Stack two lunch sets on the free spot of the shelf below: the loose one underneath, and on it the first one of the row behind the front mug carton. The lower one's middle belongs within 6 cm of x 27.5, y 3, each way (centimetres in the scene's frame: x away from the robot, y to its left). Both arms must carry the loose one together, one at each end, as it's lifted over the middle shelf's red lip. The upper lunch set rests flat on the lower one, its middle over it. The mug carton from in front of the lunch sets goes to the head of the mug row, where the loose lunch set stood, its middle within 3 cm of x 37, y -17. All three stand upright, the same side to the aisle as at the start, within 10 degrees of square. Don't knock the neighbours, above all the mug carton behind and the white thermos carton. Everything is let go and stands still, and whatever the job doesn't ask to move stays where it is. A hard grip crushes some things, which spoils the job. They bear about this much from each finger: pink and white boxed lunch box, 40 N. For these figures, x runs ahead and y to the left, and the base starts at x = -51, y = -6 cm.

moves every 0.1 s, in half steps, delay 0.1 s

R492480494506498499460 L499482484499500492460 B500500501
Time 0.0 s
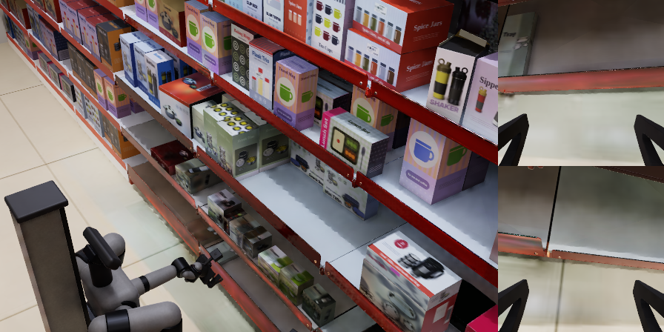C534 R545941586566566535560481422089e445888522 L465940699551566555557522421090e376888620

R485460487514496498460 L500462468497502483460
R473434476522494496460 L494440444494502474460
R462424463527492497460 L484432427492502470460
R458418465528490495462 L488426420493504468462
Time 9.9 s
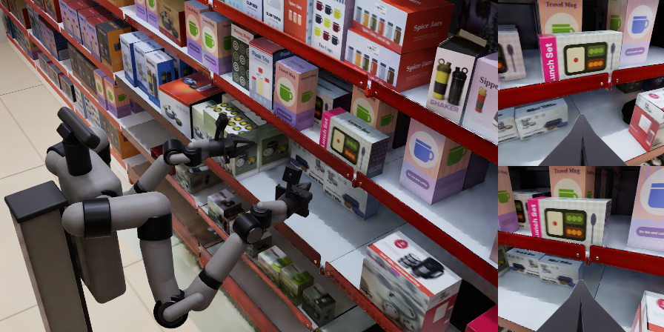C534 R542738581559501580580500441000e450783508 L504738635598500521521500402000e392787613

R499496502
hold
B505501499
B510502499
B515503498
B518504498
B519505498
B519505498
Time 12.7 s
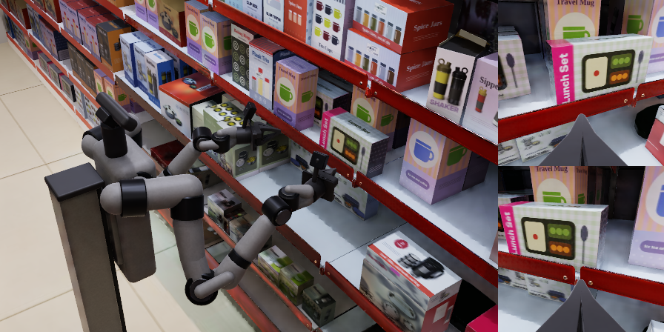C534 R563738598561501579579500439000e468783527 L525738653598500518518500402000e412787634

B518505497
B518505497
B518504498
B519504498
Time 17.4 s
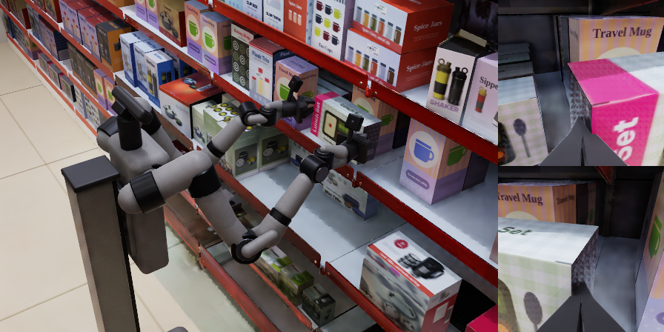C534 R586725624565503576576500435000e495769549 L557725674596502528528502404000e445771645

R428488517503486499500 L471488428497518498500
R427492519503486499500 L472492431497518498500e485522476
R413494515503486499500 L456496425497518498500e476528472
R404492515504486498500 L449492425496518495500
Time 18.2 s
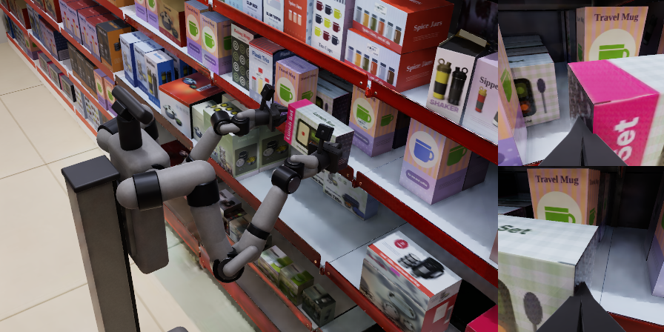C534 R568733622565503576576500435000e483780544 L537732671595501530530503405000e430783641

R441538564504484498500 L491544477495520497500
R440546566503484499500 L493552478494520498500
R450524551503484499500 L502532465495522497500
R451524552504484501500 L503530463495522497500
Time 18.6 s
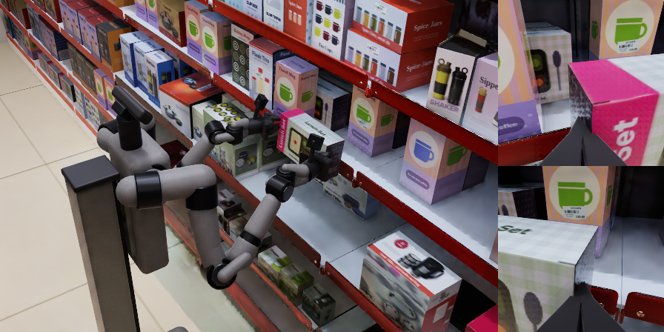C534 R562745629564504577577500436000e477783541 L532744678595502531531503405000e419788640

R450530558506486499500 L498538470495522497500
R444552566503484502500e485504490 L494554479494522498500
R454534551503484502500e493498488 L504536464492522497500
R455526550504486501500 L507532461493522496500
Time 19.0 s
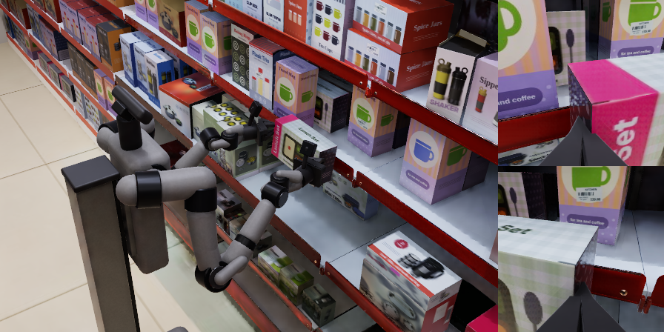C534 R558755635563504577577499437000e474785540 L527753684595502531531504405000e412791639

R451532556506486499500 L501536469494522494500e463504502
R442552565505484503500 L496556481492520497500e456504502
R452532550505486503500 L506538466492522497500
R452526550506486502500 L506534466492522497500
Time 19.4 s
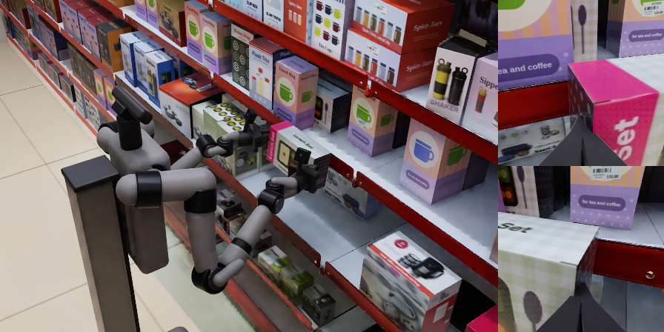C534 R555764639563504577577498437000e472786539 L524762688595502531531504405000e406792639

R450524558507486500500 L502534472494520494500
R442548565505486503500 L498554482493518496500
R451530552505488503500 L506538466491520496500
R452526550508486503500 L508534467491520496500
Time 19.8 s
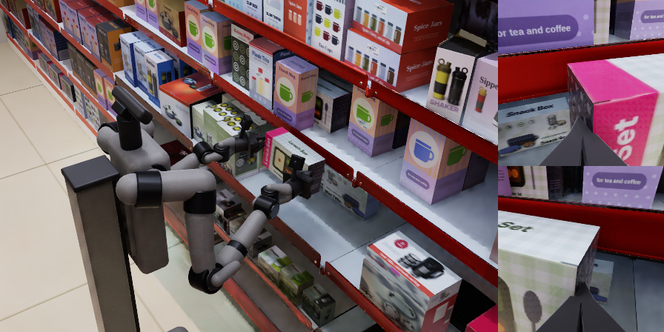C534 R552774645563504578578497437000e470787541 L520772693595502531531505405000e401793638

R454524558510486499500e476512529 L508534474493520493500e482496505
R446546567506486502500e470516538 L504554483493518496500e479496506
R452528555507486504500 L509536472492518497500
R459526552507486504500 L517534471493518496500
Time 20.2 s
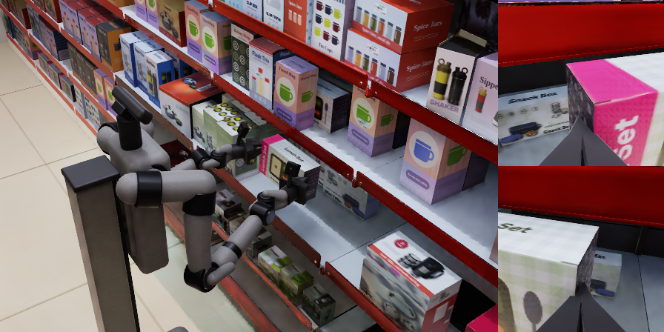C534 R549786650563504577577498437000e466790546 L517784698595503530530504405000e397793638

R467530557507486500500 L524538475494518494500
R466548566506484502500 L524552485493516496500
R464524555506484502500 L524528475494516494500
R466516554508486498500e490504534 L528516476496514492500
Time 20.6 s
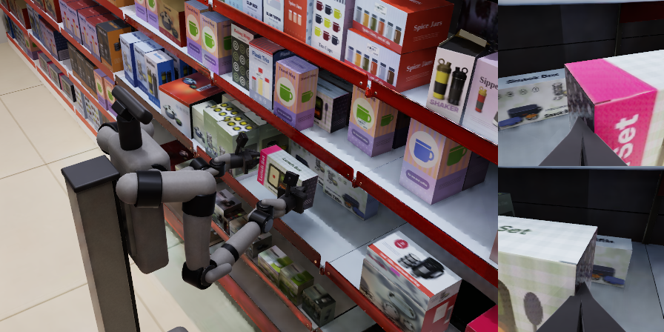C534 R549796653563505577577499437000e464791549 L516795701596505528528503404000e397793639

R470524559509486497500e488504543 L529524481497514491500
R468550563504486501500 L531548482494514494500
R467526550504486501500 L529526471494516494500
R470520542506486499500 L530516465497514491500
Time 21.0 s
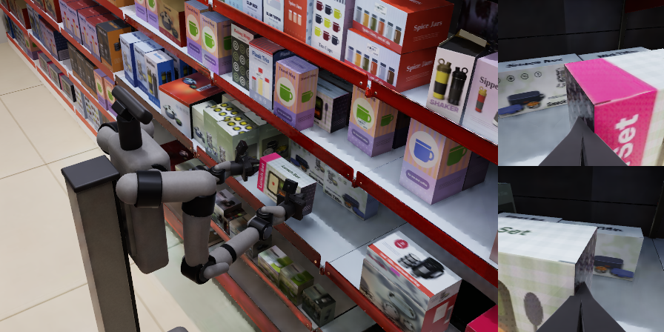C534 R549808658563505578578499437000e463791556 L516808705596506528528502404000e400793639

R470528542507486497500 L533522464499514490500
R469550539503488499500 L531546461496514495500
R468546537504488501500 L530546458496514495500
R468538537506488499500 L532532459498512492500
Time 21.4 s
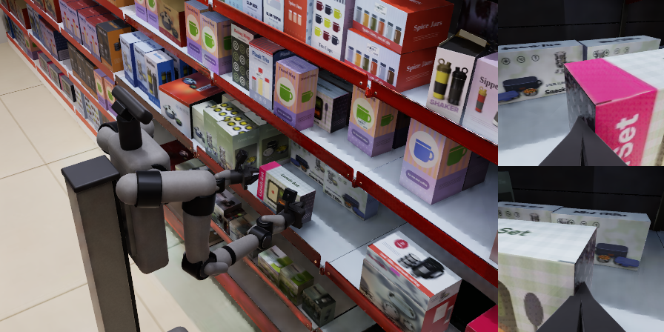C534 R549817658562503578578499438000e464791559 L516817706596504528528501404000e402793640

R475522534504488498500 L533516464500512493500
R478512533504488498500 L530508469500514493500
R492502509504488498500 L517498489499514494500
R502498487501488498500 L499492509498510496500
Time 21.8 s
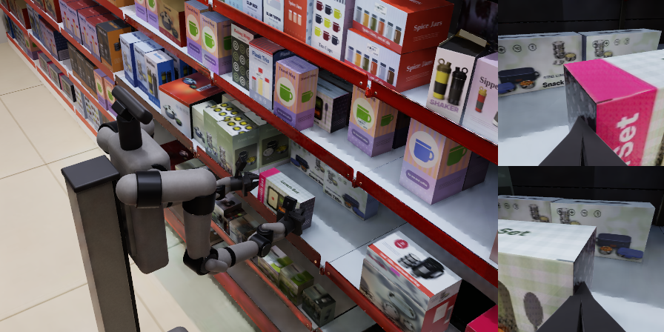C534 R549823659561501579579500439000e464791562 L516823706597501526526502403000e406792641

R508486469500492500500 L484482521497506498500
R516476458 L471472533
R499444461 L458438527
R479424467 L452416511
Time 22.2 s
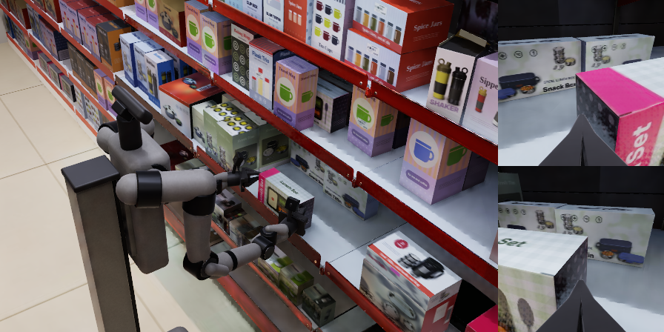C534 R550818655557500582582501443000e464791557 L513818710598500521521501402000e403792642

R468410483 L456410497
R467414495 L460418502
R472406513501502498500 L476408503499498497500
R475400527503502495500 L489400505501496496500
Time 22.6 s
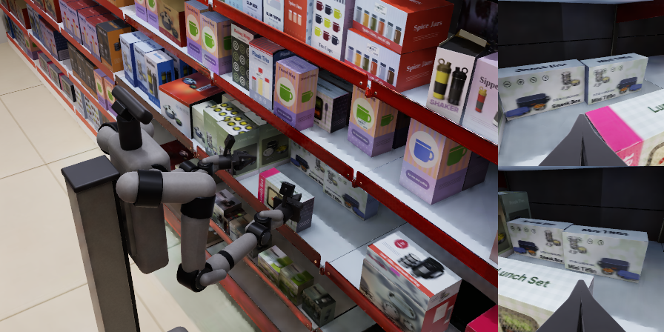C534 R543797654557499582582501443000e461792548 L506797710598499521521501402000e392792642

R476398537 L494400506499496494500
R481392536503502495500 L494398506499496494500
R483386537504504493500e502498540 L494398508
R480388537505504496500e500500550 L497394505501498496500
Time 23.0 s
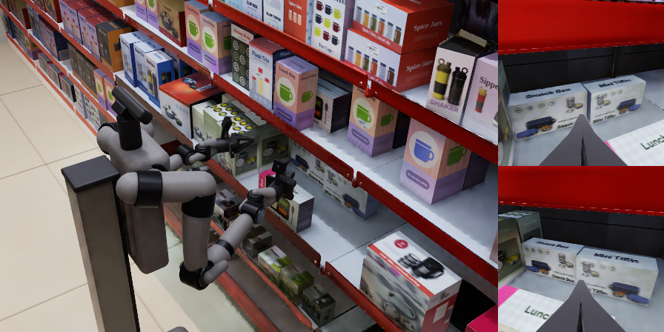C534 R538781661556498583583500444000e463791550 L505780711597497523523500403000e390792643

R480386537506502499500 L497386508502496494500
R481384536505502496500 L498388506500496493500
R484380535504504493500 L497388505500498493500
R480384537505504496500e504486574 L497386505500498493500e520478542
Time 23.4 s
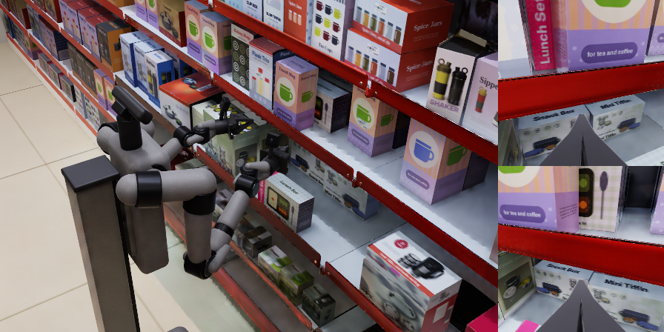C534 R532760669555496583583501444000e465790560 L504760712597495524525501403000e392790647

R481384536505504496500e498482583 L498384506500496493500e525476545
R477380538507502497500 L498386503
R482400531505502496500 L498402503502498497500
R490414522505504496500 L498416503502498494500
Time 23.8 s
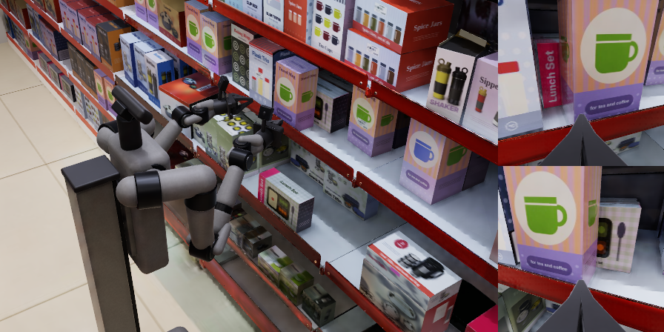C534 R527739678555492583583500444000e467787574 L503739713596492526527501404000e397786655

R499456509e490488537 L500456500
R504486501e484498521 L498480499
R503506499 L500494500
L500494500
